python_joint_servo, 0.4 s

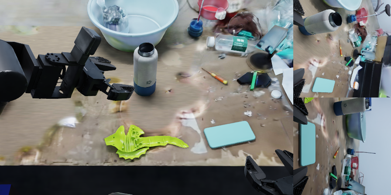R joints 28 -13 -55 -158 -44 57 25, 375 -346 119, 94 23 -25, 23 -97 -2, 82. L joints -80 39 -36 -103 92 79 7, 534 43 252, 49 -68 -55, -81 -59 1, 82. Camera 1 7 863, 60 -3 -80, -1 -100 3
right.servo_j([0.497, -0.232, -0.952, -2.753, -0.774, 1.000, 0.441])
right.gripper.move(0.082)
left.servo_j([-1.388, 0.686, -0.625, -1.796, 1.611, 1.371, 0.121])
left.gripper.move(0.082)

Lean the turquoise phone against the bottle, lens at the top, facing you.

left.servo_j([-1.313, 0.956, -0.557, -2.042, 1.789, 1.237, 0.064])
